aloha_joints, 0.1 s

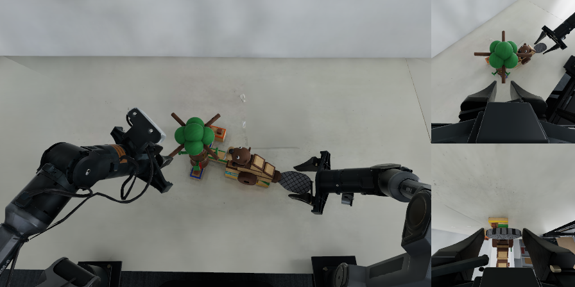R joints -17 99 -31 65 52 34, 247 -212 65, 19 68 -71, -96 27 0, 73. L joints -28 66 -55 -17 49 28, 245 119 253, 40 -43 -81, -73 -68 0, 25. Camera 2 2 849, 42 1 -91, 1 -100 0
[-0.484, 1.158, -0.953, -0.289, 0.854, 0.488, 0.25, -0.303, 1.731, -0.538, 1.140, 0.914, 0.594, 0.74]

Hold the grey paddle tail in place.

[-0.484, 1.158, -0.953, -0.289, 0.854, 0.488, 0.25, -0.303, 1.731, -0.538, 1.140, 0.914, 0.594, 0.68]
